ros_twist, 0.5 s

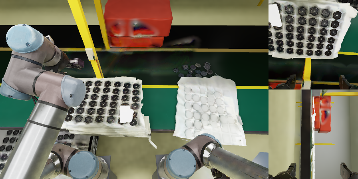R 74 -459 21, 100 1 0, 0 0 100, 87. L 373 272 430, 48 1 -88, -1 100 1, 87. Camera -113 -16 953, 57 0 -82, -2 -100 -1

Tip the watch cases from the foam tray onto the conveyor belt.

right_twist: {linear: {x: 0.001, y: 0.000, z: 0.001}, angular: {x: 0.00, y: 0.00, z: 0.00}}
right_gripper: {position: 0.088}
left_twist: {linear: {x: 0.000, y: 0.000, z: 0.000}, angular: {x: 0.00, y: 0.00, z: 0.00}}
left_gripper: {position: 0.087}
